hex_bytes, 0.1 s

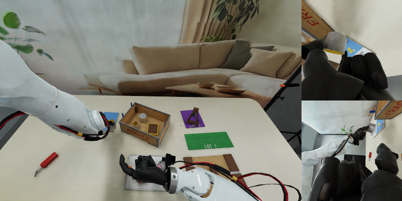R -72 525 239, -56 35 75, 74 61 27, 65, tips -27 -112 202, -23 -192 198, -20 -127 109, -5 -129 101, 11 -125 93. L -234 599 431, 53 80 27, -80 38 45, 51, tips -36 101 193, -34 164 190, -33 122 110, -15 126 104, -3 128 97. Camera 704, -1 70 72, 100 1 0

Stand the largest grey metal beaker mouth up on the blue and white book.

8008008008008008004A78008008008008008008008008008008008008008008007BD8AA81278D76A88FA6F800800800800800800800800800800800800800800800
